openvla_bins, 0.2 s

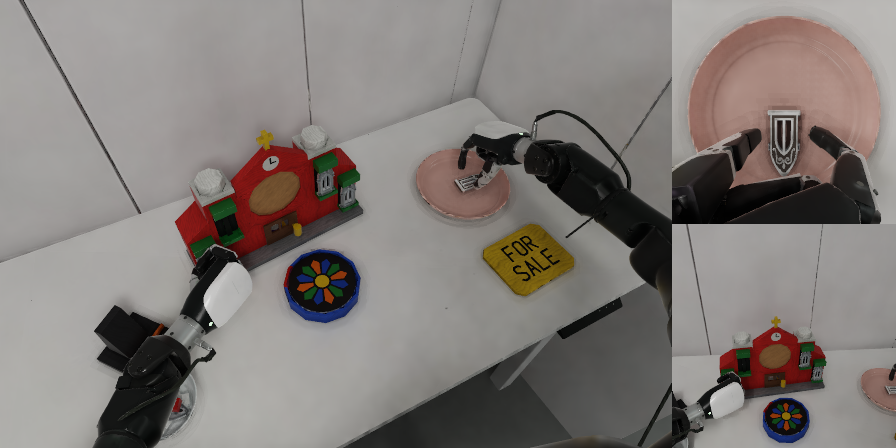R 286 -104 1014, -24 65 72, -37 -75 55, 46, tips -10 116 178, -8 185 179, -9 118 108, -35 125 113, -59 129 105. L -231 76 865, -51 -42 75, 84 -42 34, 31, tips 8 123 181, 8 177 179, 12 122 112, 39 125 116, 64 129 106. Camera 789, 0 -60 -80

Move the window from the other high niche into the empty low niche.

128 128 128 128 128 128 129 128 128 128 128 128 128 128 128 128 128 128 128 128 128 128 128 131 132 129 128 128 32 128 128 128 128 128 128 128 128 128 128 128 128 128 128 128
